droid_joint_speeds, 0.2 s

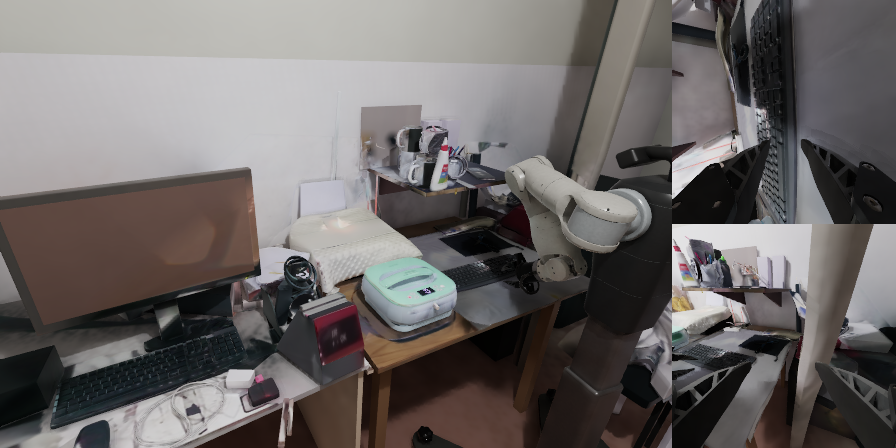R joints -124 -78 164 -125 26 30 76, 250 -408 258, 90 35 -26, 36 -93 1, 82. L joints -11 -104 64 -124 -117 13 83, 334 51 43, 79 1 -61, -61 0 -79, 40. Camera -473 1065 744, 85 -34 -40, -37 -93 0

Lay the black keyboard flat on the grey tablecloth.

[0.00, 0.00, 0.00, 0.00, 0.00, 0.00, 0.00, 0.00, -0.64, 0.29, -0.02, -0.58, 0.24, 0.03, -0.25, 0.51]
